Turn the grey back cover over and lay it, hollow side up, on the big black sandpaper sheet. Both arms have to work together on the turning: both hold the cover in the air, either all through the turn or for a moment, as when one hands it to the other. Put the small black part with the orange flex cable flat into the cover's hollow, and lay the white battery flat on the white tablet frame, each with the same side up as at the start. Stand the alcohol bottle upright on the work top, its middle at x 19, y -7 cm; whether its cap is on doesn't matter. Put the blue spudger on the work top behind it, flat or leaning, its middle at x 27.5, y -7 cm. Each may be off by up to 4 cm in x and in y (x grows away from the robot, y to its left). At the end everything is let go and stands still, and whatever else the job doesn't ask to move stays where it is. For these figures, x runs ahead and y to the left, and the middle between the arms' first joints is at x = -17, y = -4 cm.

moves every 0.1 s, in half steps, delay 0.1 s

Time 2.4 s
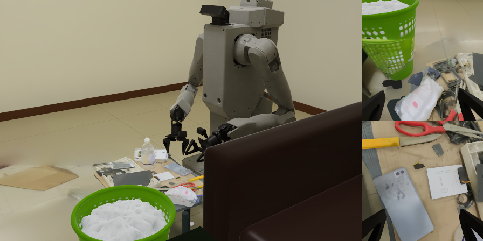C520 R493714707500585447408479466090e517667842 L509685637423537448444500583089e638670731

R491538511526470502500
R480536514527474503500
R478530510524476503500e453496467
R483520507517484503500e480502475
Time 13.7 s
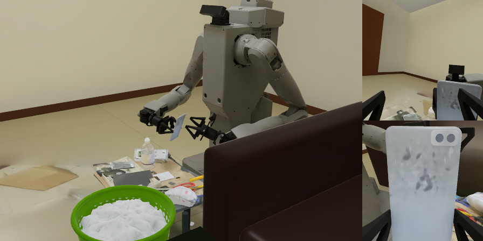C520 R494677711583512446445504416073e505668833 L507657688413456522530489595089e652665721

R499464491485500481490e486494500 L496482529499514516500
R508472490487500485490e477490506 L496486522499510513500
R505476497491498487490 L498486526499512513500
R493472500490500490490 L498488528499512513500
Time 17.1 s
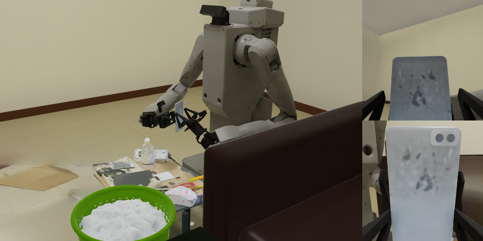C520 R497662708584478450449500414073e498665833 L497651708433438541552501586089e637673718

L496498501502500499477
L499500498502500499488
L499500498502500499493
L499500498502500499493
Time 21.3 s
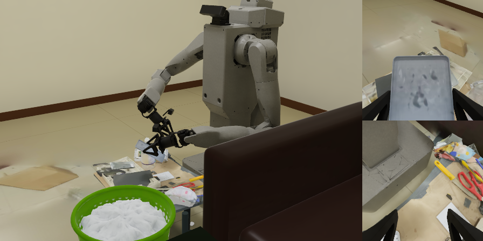C520 R486691719567571477480488403060e470643838 L452691676410538520517489598074e605680695

R505520507508492519500 L456534489492494479490
R502520506508492521500 L452540487492492474490
R505516504507492517500 L455536488494492477490
R507514503506494515500 L454534493493494480490
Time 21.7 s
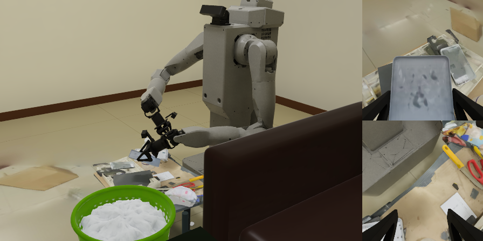C520 R486695721556581483485490402060e469642837 L443701674418555514510491599074e593680693

R502518503507494517500e489494491 L451542493491494477490
R503514505508494514500e489492491 L457542494494494477490
R500512503506494515500 L454538493495494479490
R496510501504494517500 L453544492492492479490
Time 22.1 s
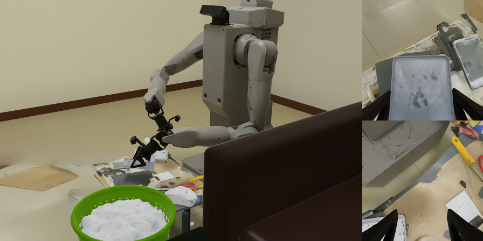C520 R487699721548587488490493401060e468642835 L435710673427568508505494600073e581678693

R501510502504496512500 L459542494493494480490
R510514503505494511500 L467538501498496487490
R506516505508494514500 L473540499498498490490
R505516504509494516500 L482548495497498492490
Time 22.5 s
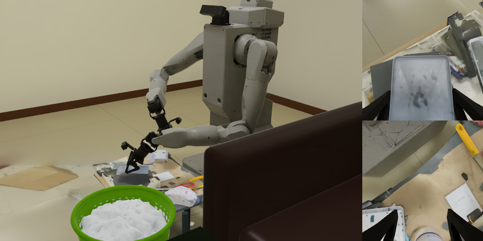C520 R485702721539592491493493400060e467642834 L428719672436577503501497600073e570676693

R504512499506494515500 L487546499
R503512500505496514500e488494486 L493534500
R505512504505496511500e488492489 L498526501
R498508504505496511500 L499512498e501498487
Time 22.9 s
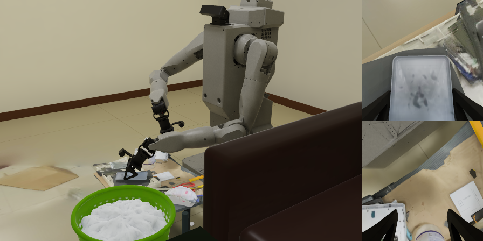C520 R487705722530595496496497400060e466643832 L427728672439579502500498600073e566674694

R494506502504496512500 L498504497e502498486
R500506503504496509500 L496496498500500503517
R507508503505496507500 L500498490498498501517
R507506503 L507482493500500500513
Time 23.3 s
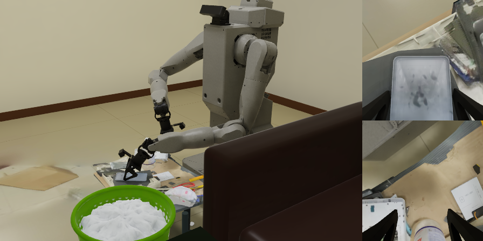C520 R485707722523597497498498400060e465642831 L426728674438578502501498600082e566674693

R506500501e490492492 L511470495
Re488490494 L511464492
L511476495
R497498502 L512486499
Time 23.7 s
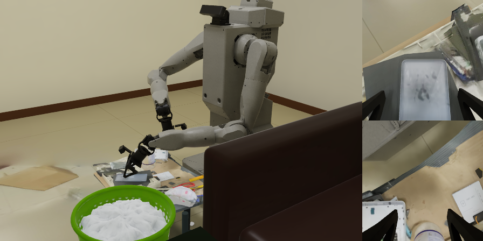C520 R487707722522598499500499400060e464641830 L427722672438578502501498600089e567675692

R498500504 L512490499
R499500506 L509488496e512502486
R501500504 L508486494e511500485
R501500504 L509486491
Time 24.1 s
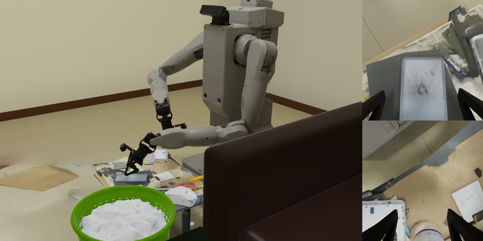C520 R486707721522598498500498400060e464641829 L428720673438578502501497600089e569675691

R499500506e490490497 L507484495
R499500506e489488498 L503490498
R496498505 L502496499
R498500504 L503502498
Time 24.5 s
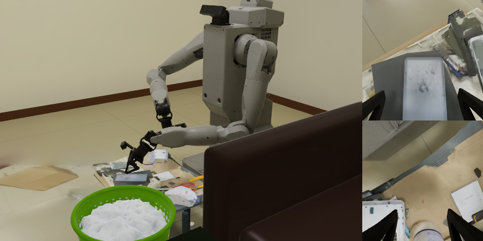C520 R486707721522598498500498400060e463640829 L429717672438578502501498600089e570675690

R501500504 L502502496
R501502504 L503502498
R501502504 L502502496
R501500504 L502502496
R501500504 L502502496
R501500504
R501500504 L502500496
R501502504 L503502498
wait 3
L529498489498494504460
L558494482497490507460
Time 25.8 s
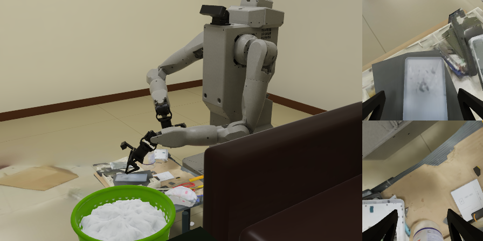C520 R486707721522598498499498400060e462640829 L429717672437578501500498600082e571676690

R499506491501496504500 L578498479499490508460
R495510479500492507500 L581504480500490507473
R493510469499490508500 L578502479500490507489
R497504471498492504500 L551498489499494506500
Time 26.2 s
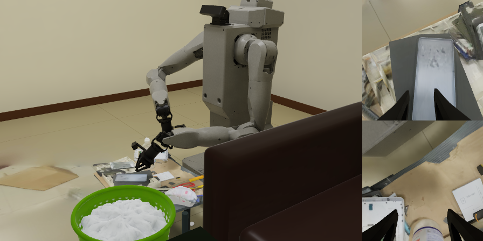C520 R485708720518598500502499400060e462640827 L443716667434575495493500600029e585679694

R493508466497488507500 L552496491499494506500
R489518459498484511500 L558492482500492507500
R486522449498482514500 L570492478499490508500
R495510457496486508500e489500459 L557506487500494503500
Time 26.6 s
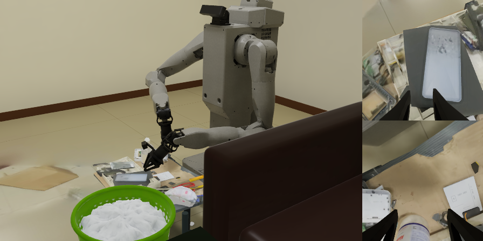C520 R483712714512599500511499401060e461642821 L454714663430571491487500599027e596680697

R491508460496486508500e488498462 L558510489501494502500
R481512459496484512500 L562500484501494504500
R475518454497482517500 L569492476499492508500
R495510462497486510500 L555504484500494503500
